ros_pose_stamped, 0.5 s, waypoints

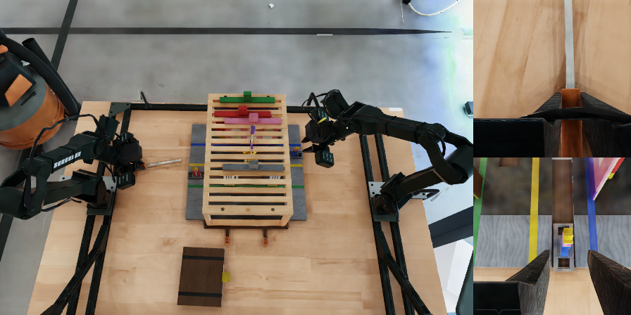R 179 -206 93, 0 58 -81, 100 1 1, 30. L 126 348 22, 9 -49 -87, -98 -18 1, 13. Camera -297 12 1047, 41 1 -91, 2 -100 0
right_pose: {position: {x: 0.1792, y: -0.2057, z: 0.0931}, orientation: {x: -0.670, y: -0.677, z: -0.218, w: 0.213}}
right_gripper: {position: 0.0300}
left_pose: {position: {x: 0.1263, y: 0.3480, z: 0.0215}, orientation: {x: 0.743, y: -0.617, z: 0.197, w: 0.169}}
left_gripper: {position: 0.0134}

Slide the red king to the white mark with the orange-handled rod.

right_pose: {position: {x: 0.1789, y: -0.2058, z: 0.0929}, orientation: {x: -0.670, y: -0.677, z: -0.217, w: 0.213}}
right_gripper: {position: 0.0297}
left_pose: {position: {x: 0.1114, y: 0.3229, z: 0.0495}, orientation: {x: 0.721, y: -0.639, z: 0.193, w: 0.188}}
left_gripper: {position: 0.0000}
